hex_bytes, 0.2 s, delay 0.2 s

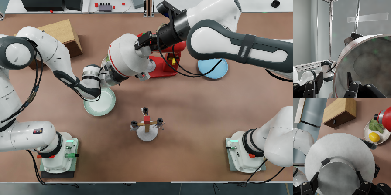R -20 587 433, -74 67 5, 65 70 31, 71. L -31 709 433, 74 -67 -5, -67 -74 4, 50. Camera 1058, -1 93 36, 100 1 0

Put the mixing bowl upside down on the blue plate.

80480B6E27E87F8807A6C8008616CE8008008006F0
